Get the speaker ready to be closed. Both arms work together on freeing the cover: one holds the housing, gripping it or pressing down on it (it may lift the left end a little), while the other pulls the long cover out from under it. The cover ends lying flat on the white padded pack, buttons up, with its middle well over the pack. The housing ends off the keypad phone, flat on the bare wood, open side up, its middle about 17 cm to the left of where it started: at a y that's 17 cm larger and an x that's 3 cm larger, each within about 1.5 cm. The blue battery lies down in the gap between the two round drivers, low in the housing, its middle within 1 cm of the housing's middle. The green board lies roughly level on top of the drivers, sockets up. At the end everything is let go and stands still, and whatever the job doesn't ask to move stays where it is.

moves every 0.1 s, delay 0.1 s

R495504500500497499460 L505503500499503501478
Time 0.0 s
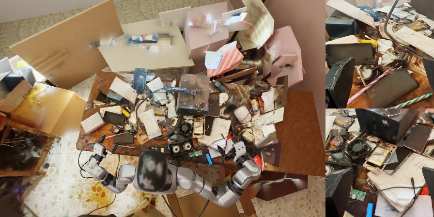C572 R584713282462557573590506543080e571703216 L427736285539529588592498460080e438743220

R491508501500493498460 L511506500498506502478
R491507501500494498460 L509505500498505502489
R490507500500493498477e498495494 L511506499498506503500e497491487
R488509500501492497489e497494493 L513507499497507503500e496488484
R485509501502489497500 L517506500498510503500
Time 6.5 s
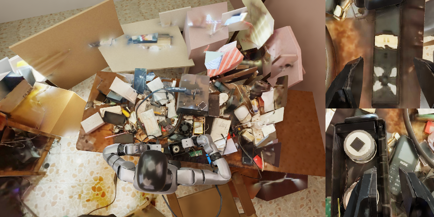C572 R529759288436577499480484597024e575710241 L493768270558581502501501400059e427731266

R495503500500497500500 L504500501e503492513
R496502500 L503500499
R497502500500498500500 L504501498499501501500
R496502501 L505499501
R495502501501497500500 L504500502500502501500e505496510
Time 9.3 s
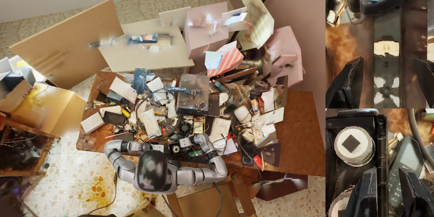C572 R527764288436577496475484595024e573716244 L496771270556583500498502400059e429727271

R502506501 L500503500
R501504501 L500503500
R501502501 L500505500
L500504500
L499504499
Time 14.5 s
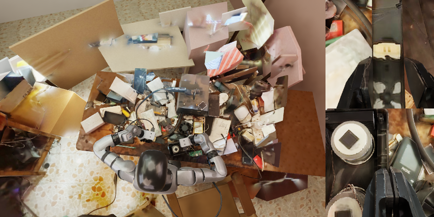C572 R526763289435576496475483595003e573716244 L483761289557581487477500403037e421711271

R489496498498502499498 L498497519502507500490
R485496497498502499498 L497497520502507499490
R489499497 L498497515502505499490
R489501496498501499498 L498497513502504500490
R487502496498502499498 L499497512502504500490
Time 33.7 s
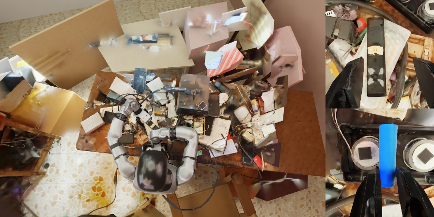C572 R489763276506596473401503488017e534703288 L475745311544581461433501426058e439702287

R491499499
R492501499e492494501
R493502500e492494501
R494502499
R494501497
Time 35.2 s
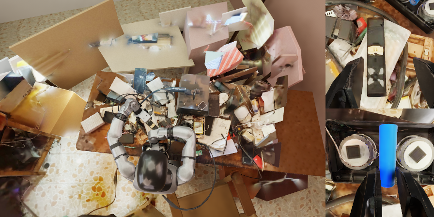C572 R486764276505596473401501487017e531702288 L475745311544581461433501426058e439702287

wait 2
R500502500
R500505501
R500507501
R501507502
R502507502
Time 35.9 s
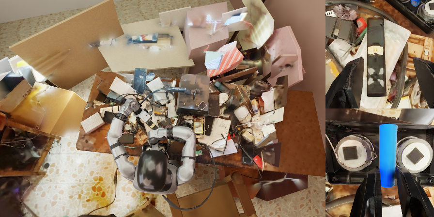C572 R485765275504596473401501487017e531703288 L475745311544581461433501426058e439702287

R502507502
R502508501
R502507501
R502507501
R503508501
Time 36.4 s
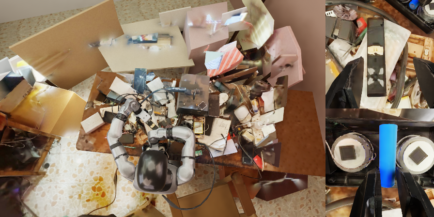C572 R485767276504596473401501488017e530704288 L475745311544581461433501426058e439702287

R503509501
R502507501
R502507501
R502508501
R503509501
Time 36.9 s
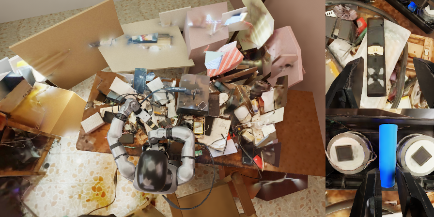C572 R485770276504596473401501488017e530706288 L475745311544581461433501426058e439702287

R502507501
R503505501
R502503500
R503503500
R503503500
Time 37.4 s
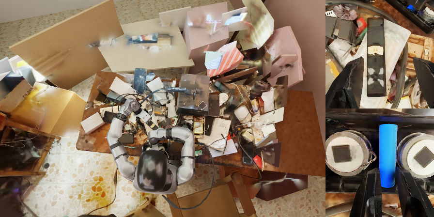C572 R485771276504596474401501488017e530706288 L475745311544581461433501426058e439702287

R503503500
R502502500
hold
hold
R500500500500501500514
R500500500500501500505
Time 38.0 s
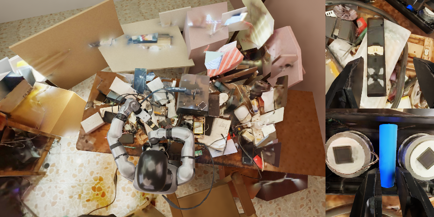C572 R485772276504596474401501487018e530706288 L475745311544581461433501426058e439702287

R500494500
R500488500
R499474500
R499465500
R498474498
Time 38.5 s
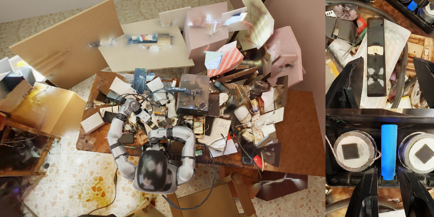C572 R486765277505597474401502488022e531704288 L475745311544581461433501426058e439702287

R498487497
R498496498
R499497500
R499498500
R499497500
R499498501
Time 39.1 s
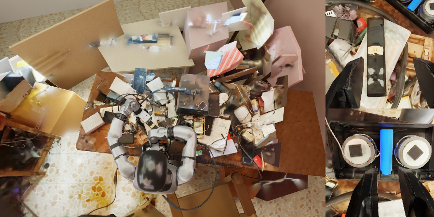C572 R486762276504596473401501488022e532701288 L475745311544581461433501426058e439702287

hold
hold
hold
R507499499500505500523
R514498499499509501523
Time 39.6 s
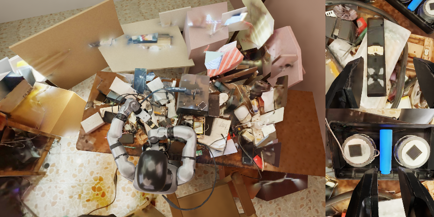C572 R486761276504596474401501490032e534700288 L475745311544581461433501426058e439702287

R524497496498515501513
R528498493498518501500
R532497491498520501500
R532498490497521501500
R532498490497521501500
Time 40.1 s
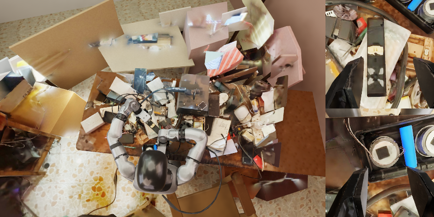C572 R498759277495596473401500516044e547697284 L475745311544581461433501426058e439702287

R532498490497520501500
R533498490497520501500
R533499490497520501500e536497466
R532500490496520501500e532497462
R531500492497520502500
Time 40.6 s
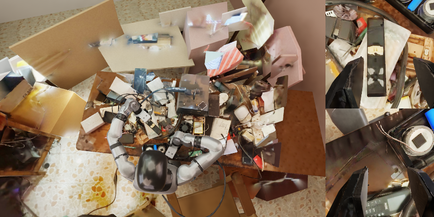C572 R516758275483595474415500553044e565693268 L475745311544581461433501426058e439702287

R531500494499519502500
R532502491498520502500
R532504490497520502500
R532505490496520503500
R532506491496520502500
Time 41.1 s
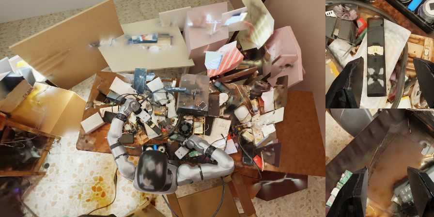C572 R531758274474595481437498578044e572688251 L475745311544581461433501426058e439702287

R531506491496520502500
R529506491496519502500
R528506491496518502500
R525507492496516502500
R523508492497515502500
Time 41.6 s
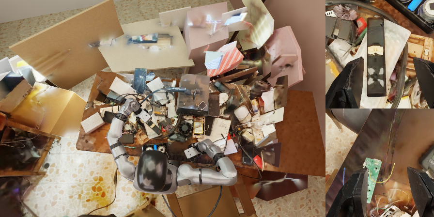C572 R545759273467594488461498592044e573685242 L475745311544581461433501426058e439702287

R520513493497514501500
R518516493497512501500
R512514493497509501500
R508513493497506501500
R506513493497505500500
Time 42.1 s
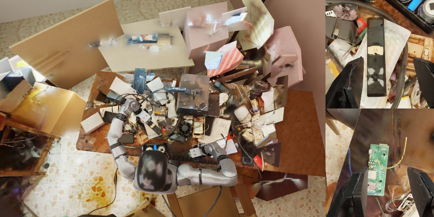C572 R552764273464593492475498597044e573686242 L475745311544581461433501426058e439702287

R506514492497505500500
R506512492497505500500
R505509492497504500500
R504508492497503500500
R504509492497503500500
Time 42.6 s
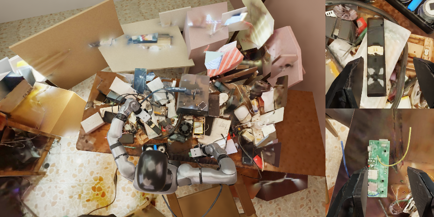C572 R553767273463593494479498598044e573687244 L475745311544581461433501426058e439702287

R504510492497503500500
R504510492497503500500
R503508491497502500500
R503506491497502500500
R503504491497501499500
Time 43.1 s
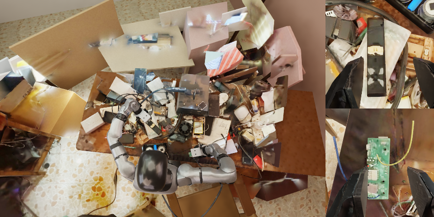C572 R554769273463593495481498598044e574688245 L475745311544581461433501426058e439702287

R502504491496501499500
R502504491496501499500
R502504492497501500500
R501503493
R500501495
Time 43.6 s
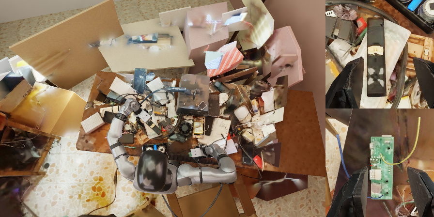C572 R554770271463593493482501598044e574688245 L475745311544581461433501426058e439702287

R501501498
hold
hold
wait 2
R501502500
R502504500
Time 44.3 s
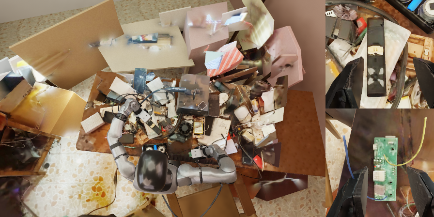C572 R554770271463593493482501598044e574689245 L475745311544581461433501426058e439702287

R503504500
R503505500
R502505500
R501504500500501500500
R501504500
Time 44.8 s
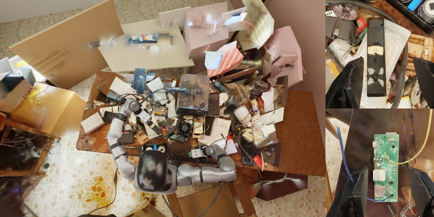C572 R555772271463592493483501598044e574690246 L475745311544581461433501426058e439702287

R501506500
R501505500
R501503500
R501503500
R501504499
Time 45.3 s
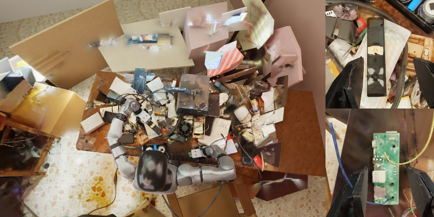C572 R555774271462592493483501599044e574691247 L475745311544581461433501426058e439702287

R500500500
hold
R500499500
R501499500
hold
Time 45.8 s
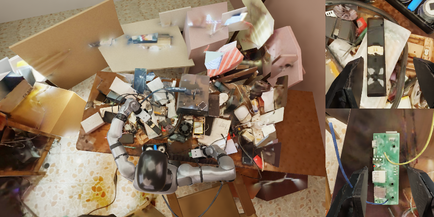C572 R555774271462592493483501599045e574691247 L475745311544581461433501426058e439702287

R501499500500500500460
R501499500500500500460
R501499500500500500469
R500499500500499500470
R500499500500500500470
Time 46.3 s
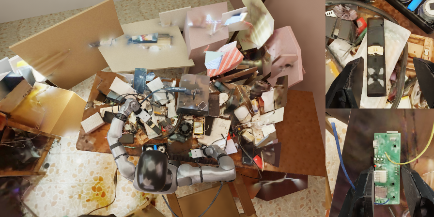C572 R555774271462592493483501599030e574690246 L475745311544581461433501426058e439702287

hold
hold
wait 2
R499487501
R499474502
R480468504
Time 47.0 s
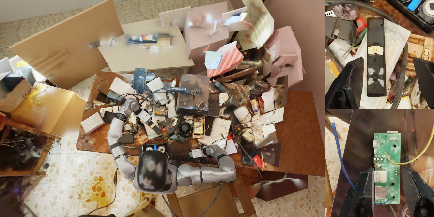C572 R556769271464593493484501599030e574689245 L475745311544581461433501426058e439702287

R461470503
R452482501
R453493500
R455499499
R470500500
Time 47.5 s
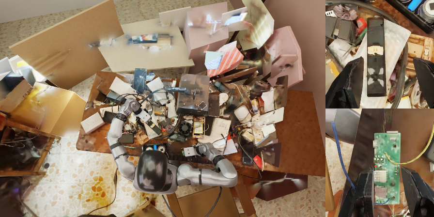C572 R539762273463592493483501599030e573686243 L475745311544581461433501426058e439702287

R471500500
R466500501500501500490
R458499500
R474499499
R475499498
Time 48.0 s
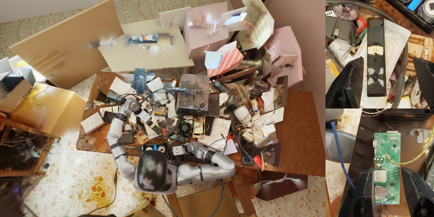C572 R524762273462592492483501599030e572691253 L475745311544581461433501426058e439702287

R468500500500502500490
R463499498e485524541
R466500499e479526541
R464498501
R471498502
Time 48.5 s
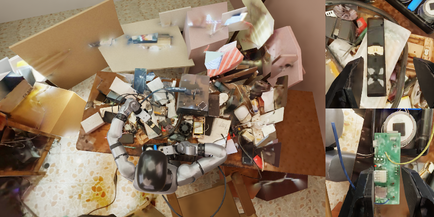C572 R511762273462592492484502599030e567698267 L475745311544581461433501426058e439702287

R474499503501502498490
R472499503
R477498502
R481499503
R480499503
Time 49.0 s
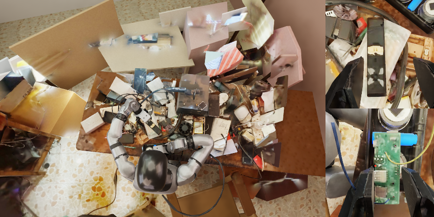C572 R498762274463593493485502599030e554704280 L475745311544581461433501426058e439702287

R479498501
R484500503
R486501502
R487502501
R490502501501500500490
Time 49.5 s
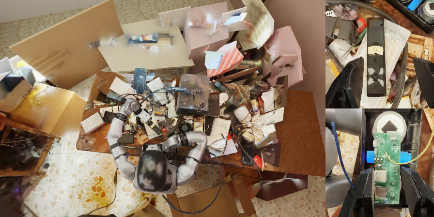C572 R491763275463593493485502599030e547706284 L475745311544581461433501426058e439702287

R493500501
R495501501
R495503500
R495504500
R495504501
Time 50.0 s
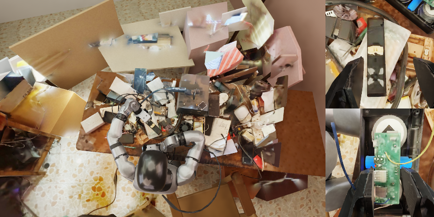C572 R490764275464593492486503599030e545708285 L475745311544581461433501426058e439702287

R495502501e498508499
R495500500e498507499
R496498500
R495497501
R495497500
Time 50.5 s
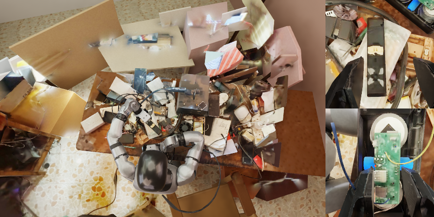C572 R490766275464593493486502599030e544710284 L475745311544581461433501426058e439702287

R496497500
R497498501
R498499501
hold
hold
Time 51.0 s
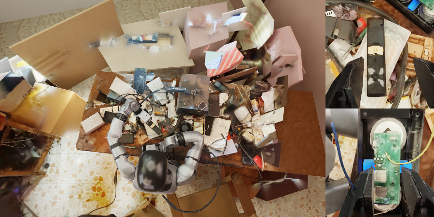C572 R489765275463593493485501599030e544710284 L475745311544581461433501426058e439702287

hold
hold
R500499499500500500520
R500499499500500500520
R500498500500500500516
R500497499
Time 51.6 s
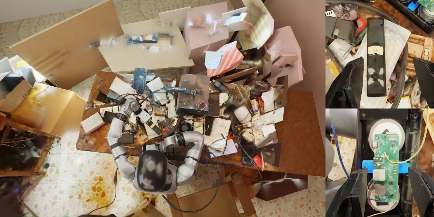C572 R489765275463593494485501599048e544708285 L475745311544581461433501426058e439702287

R503482502
R506468504
R512456507
R516453507
R512469504
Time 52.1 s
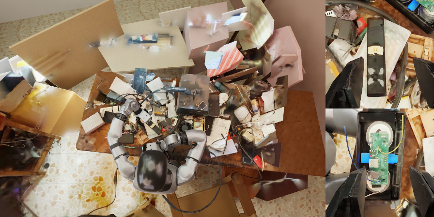C572 R491753278463593495485499599048e546701285 L475745311544581461433501426058e439702287

R505487500
R500498498
hold
hold
hold
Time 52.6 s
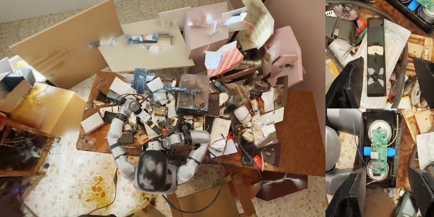C572 R493748278463593493484501599048e549695284 L475745311544581461433501426058e439702287

hold
hold
hold
hold
hold
